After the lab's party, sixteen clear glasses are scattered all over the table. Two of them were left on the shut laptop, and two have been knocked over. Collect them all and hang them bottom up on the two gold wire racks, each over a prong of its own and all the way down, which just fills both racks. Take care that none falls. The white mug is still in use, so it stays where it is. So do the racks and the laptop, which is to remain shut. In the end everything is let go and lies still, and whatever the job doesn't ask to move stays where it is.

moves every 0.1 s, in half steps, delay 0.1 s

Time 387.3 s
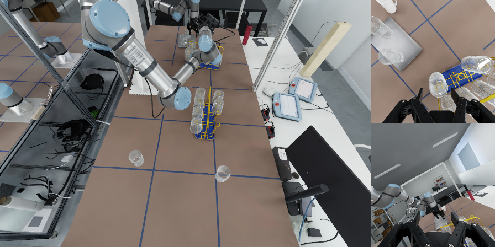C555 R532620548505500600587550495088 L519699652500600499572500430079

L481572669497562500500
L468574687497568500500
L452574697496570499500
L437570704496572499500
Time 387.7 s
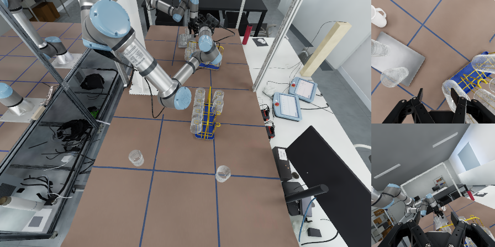C555 R532620548505500600587550495088 L518707671500600498552499415079

L421564704496572499500
L411558699494570498500
L403550685495566496500
L402544667495560496500
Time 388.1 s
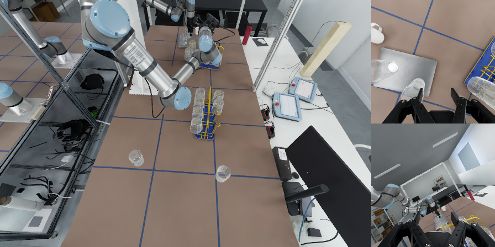C555 R532620548505500600587550495088 L510714695499600496524496403079

L405536644497552498500
L417528618497544498500
L434520586498532499500
L455512556498520499500
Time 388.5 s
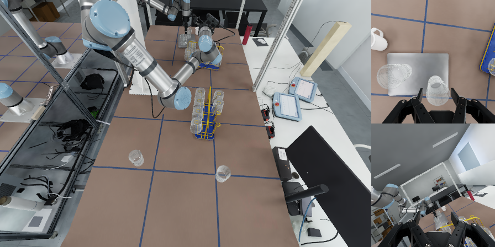C555 R532620548505500600587550495088 L500719712500600495502495400079

L472508534500512500500
L484506518
L491504511
L494504508
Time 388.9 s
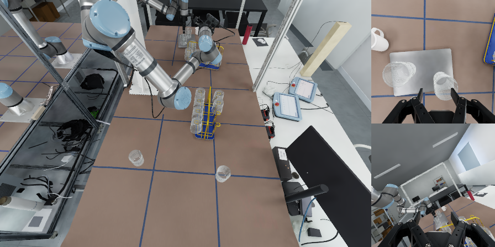C555 R532620548505500600587550495088 L496720717500600494495494400079

L495502506
L496502505
L498502503
hold
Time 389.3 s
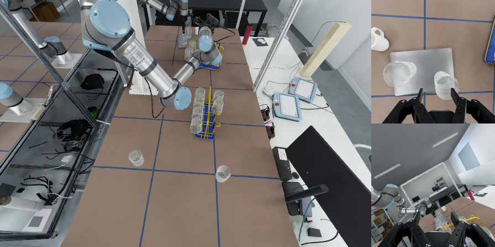C555 R532620548505500600587550495088 L495720718500600494494494400079

hold
hold
hold
L500512497500500500460
L500524497500500500460
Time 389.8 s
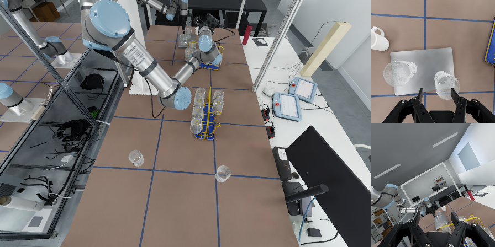C555 R532620548505500600587550495088 L495720718500600494494494400079

L501534498500500500460
L501540498
L504542498500500500462
L501542498498500499477
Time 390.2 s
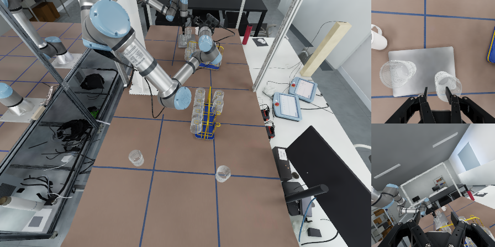C555 R532620548505500600587550495088 L495723718499600494495494400054

L501536498498500499491
L502526497498500499461
L502514497500500500467
L504506498500500500470
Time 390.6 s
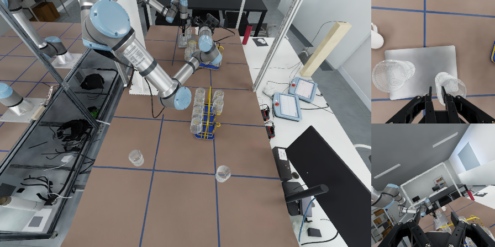C555 R532620548505500600587550495088 L495728718499600494495494400030

L504500498500500500470
L504488498500500500481
L503476500500500500495
L503464500500500500495
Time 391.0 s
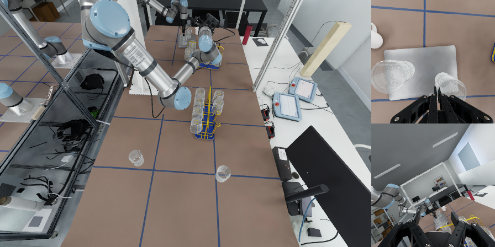C555 R532620548505500600587550495088 L495728718499600494495494400006

L501454498500500500495
L500450500
L498450499
L498462499
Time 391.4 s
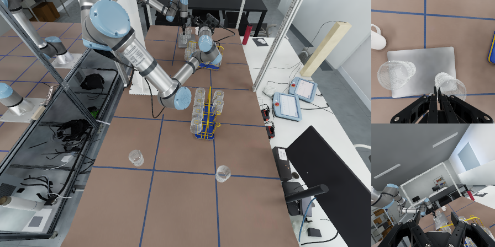C555 R532620548505500600587550495088 L495724718499600494495494400006

L498474499
L498484499
L500492500
L500494500
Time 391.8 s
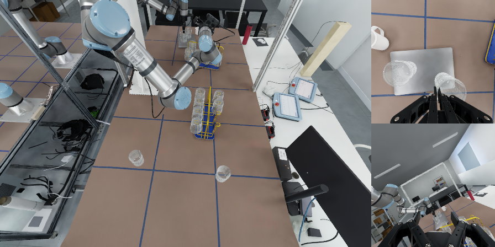C555 R532620548505500600587550495088 L495720718499600494495494400006

hold
hold
hold
hold
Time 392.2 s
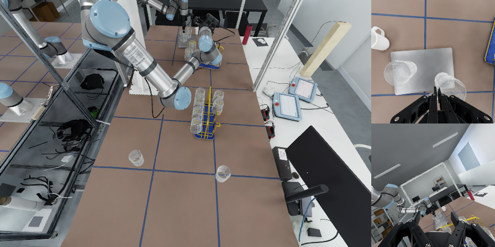C555 R532620548505500600587550495088 L495720718499600494495494400006

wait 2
L501502496
L498502486498500503495
L496502469494500508495
L495500448489500514495
L494494422486498522495
L491490397481496528495
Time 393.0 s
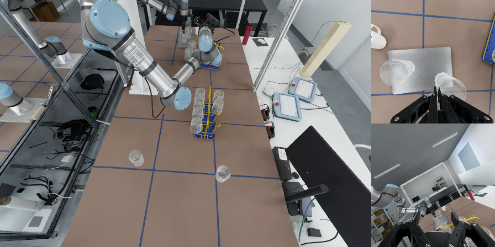C555 R532620548505500600587550495088 L494720716497600493495493400006

L489482373476496535495
L486472351470494540495
L485460329466492544495
L485444309462488546495
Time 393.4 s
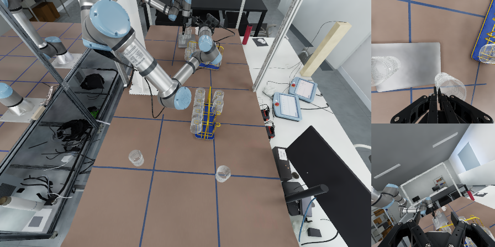C555 R532620548505500600587550495088 L493718702483597483499482402006

L487428291459486550495
L490410273455482552495
L494394258453480552495
L496412311464484540495
